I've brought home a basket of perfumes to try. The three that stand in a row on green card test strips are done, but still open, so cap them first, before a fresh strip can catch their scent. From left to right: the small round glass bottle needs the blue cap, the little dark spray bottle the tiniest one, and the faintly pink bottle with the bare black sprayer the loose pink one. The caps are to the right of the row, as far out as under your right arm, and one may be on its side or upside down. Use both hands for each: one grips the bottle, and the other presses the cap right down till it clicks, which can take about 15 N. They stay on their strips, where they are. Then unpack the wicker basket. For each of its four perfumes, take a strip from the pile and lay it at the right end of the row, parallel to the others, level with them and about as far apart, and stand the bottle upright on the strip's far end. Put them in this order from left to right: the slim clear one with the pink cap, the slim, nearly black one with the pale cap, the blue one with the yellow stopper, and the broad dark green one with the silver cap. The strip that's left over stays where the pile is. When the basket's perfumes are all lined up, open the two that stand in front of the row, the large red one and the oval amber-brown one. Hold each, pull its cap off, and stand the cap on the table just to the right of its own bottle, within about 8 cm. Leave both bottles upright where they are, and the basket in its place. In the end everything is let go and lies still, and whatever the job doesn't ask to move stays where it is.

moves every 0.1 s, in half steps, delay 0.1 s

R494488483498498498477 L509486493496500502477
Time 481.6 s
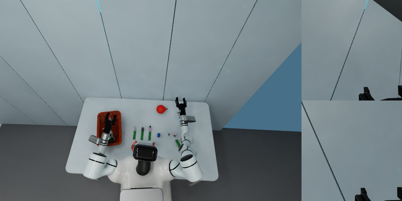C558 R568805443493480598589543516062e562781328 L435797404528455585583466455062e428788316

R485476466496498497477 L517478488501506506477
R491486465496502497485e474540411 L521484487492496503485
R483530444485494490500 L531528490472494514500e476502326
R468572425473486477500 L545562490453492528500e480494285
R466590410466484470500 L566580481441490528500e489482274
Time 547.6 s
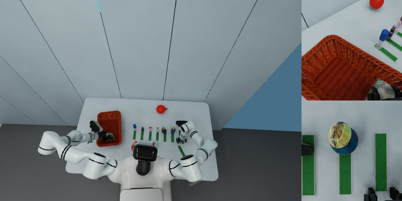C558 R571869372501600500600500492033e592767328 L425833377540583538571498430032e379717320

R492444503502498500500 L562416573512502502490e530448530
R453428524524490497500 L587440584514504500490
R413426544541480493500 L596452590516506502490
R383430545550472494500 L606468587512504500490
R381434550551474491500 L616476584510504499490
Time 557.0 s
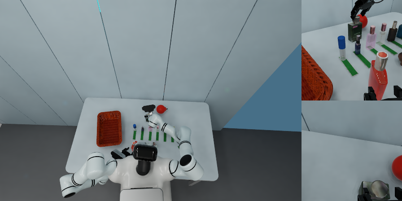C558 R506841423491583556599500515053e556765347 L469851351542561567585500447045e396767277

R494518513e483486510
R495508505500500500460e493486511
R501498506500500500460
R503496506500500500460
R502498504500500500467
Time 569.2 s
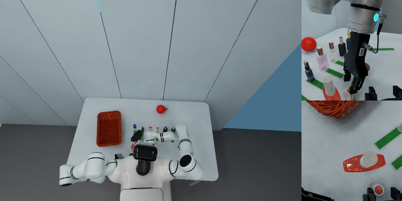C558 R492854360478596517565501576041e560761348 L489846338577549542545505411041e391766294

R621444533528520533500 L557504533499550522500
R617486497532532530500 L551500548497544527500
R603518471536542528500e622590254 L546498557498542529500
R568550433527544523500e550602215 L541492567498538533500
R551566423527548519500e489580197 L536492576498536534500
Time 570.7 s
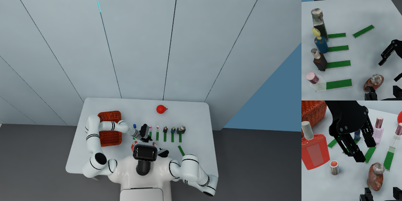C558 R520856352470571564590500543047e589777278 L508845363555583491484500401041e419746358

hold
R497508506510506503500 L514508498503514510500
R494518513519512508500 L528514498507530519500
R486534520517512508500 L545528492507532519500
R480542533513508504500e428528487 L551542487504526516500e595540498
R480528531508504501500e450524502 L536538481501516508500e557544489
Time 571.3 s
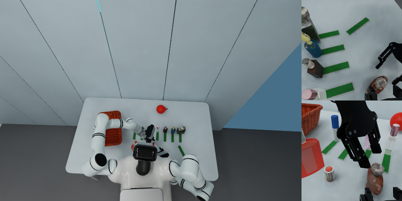C558 R520861356472562574594500535047e580779271 L514850364544589486468501405041e432746360

R482516516 L520526483498506502500
R491506509500500500460 L503514494500500500460
R499500508502500500460 L502504500500500500460
R498500502502498500465 L498502500500500500471
R500498502502498500473 L496502502500500500480
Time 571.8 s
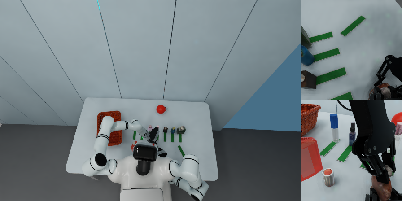C558 R517864359473560575594500534027e574782272 L518854361541590484464500407021e439752359

R500498502500500500473 L496500502500500500480
R500498502500500500473 L498500502500500500480
hold
hold
L498496502
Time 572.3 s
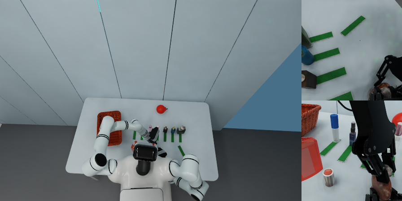C558 R517864359473560575594500534027e574782272 L518854361541590484463500407021e439752359

L498490500
L498470502
R504502499 L502452500
R507508495 L506456497
R511512494 L508468497
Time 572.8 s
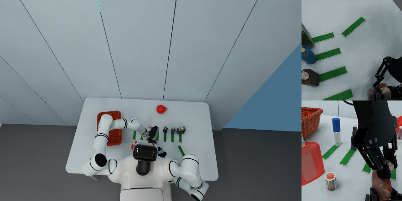C558 R517863360472559576594500535027e574782272 L517849361541590484464500407021e438748360

L500486502
L502492502
L504496499e498508498
L504496499
hold
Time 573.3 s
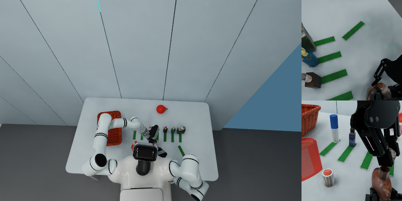C558 R517864359473560575594500534027e574782272 L517846362541590484464500407021e437746361

hold
hold
hold
hold
hold
hold
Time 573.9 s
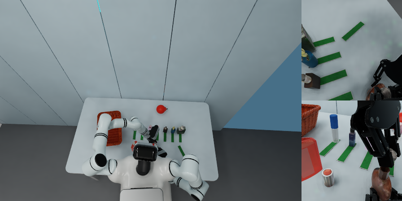C558 R517864359473560575594500534027e574782272 L517846361541590484464500407021e437747361

hold
R500498500500500500516
R500498500500500500516
R500498500500500500514
hold
R508486481 L524502501500486500490
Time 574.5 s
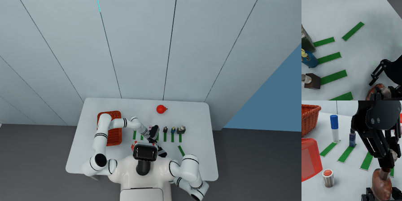C558 R517864360473560575594500534042e575781271 L517846361541590484463500407021e438747361

R513472462 L548502500500470500490
R534460435 L574534495502468500490
R554454418 L584568495504468499490
R573464422e549430441 L567584487502478500490e565576457
R578472435e547432456 L548580484500490498490e548582449
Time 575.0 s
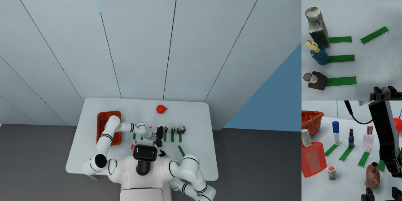C558 R524855347472559576594501534042e582773263 L531855363544590496490501400021e449751358

R557482454 L516566486498494500490
R534488469 L506542487
R515492488 L503524496
R507498495e492490485 L500516498
Re488496485 L502506498
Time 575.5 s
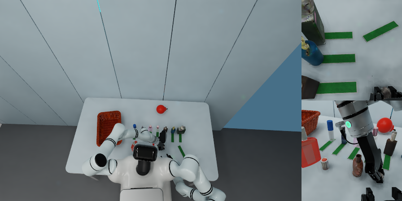C558 R534851340473560575594500534042e589764258 L535867361543590498493501400021e455762351

R498502496
hold
hold
hold
hold
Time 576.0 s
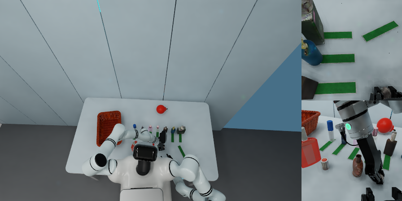C558 R534851339473560575594500534042e588763256 L535867360544590498494501400021e455763351

hold
L500500502500500500514
L500498500500500500512
L500498500500498500510
hold
L493478505
L488454502
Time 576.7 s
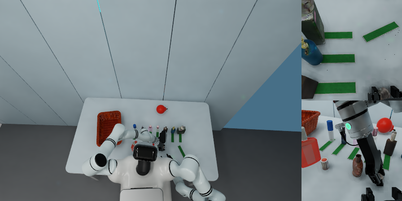C558 R534851339473560575594500534042e587763256 L535867360544590498495500400031e453761352

L463426513
L438408522
L420406533502500502500e403446533
L414410533e400452519
L399430529500496502500
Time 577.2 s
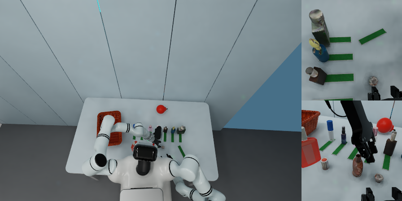C558 R534851339473560575594500534042e587763256 L524846362545589497493500400031e438749359

L392440526500494502500
L384454523498494502500
L380462522
L375472518e391480454
L375476516500496502500e396486443
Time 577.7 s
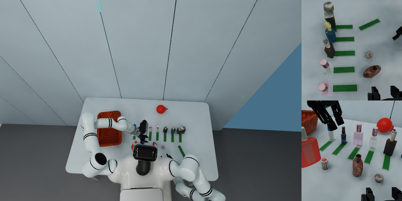C558 R534851339473560575594500534042e587763256 L498833367544590497493500400031e413738357

L372486510
L372488508
L386490509
L396494505498494502500
L428496503
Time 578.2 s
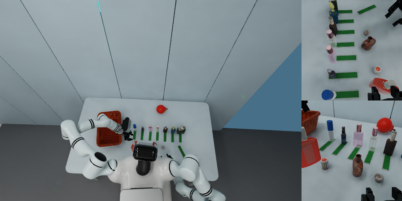C558 R534851339473560575594500534042e587763256 L469829369544590498492501400031e393733343

L452500500e478504471
L480498501e490508485
L492502497
hold
hold
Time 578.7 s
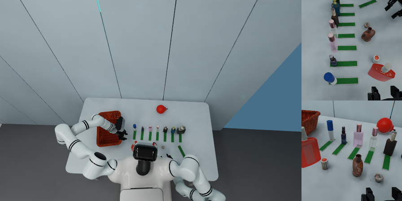C558 R534851339473560575594500534042e587763256 L461828370543590498494501400031e388733338

hold
hold
hold
hold
hold
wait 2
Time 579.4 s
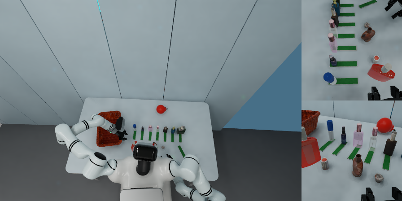C558 R534851339473560575594500534042e587763256 L461828370543590498494500400031e388733338

hold
hold
hold
hold
hold
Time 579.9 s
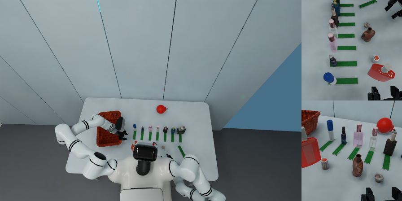C558 R534851339473560575594500534042e587763256 L461828370543590498494500400031e388733338

done
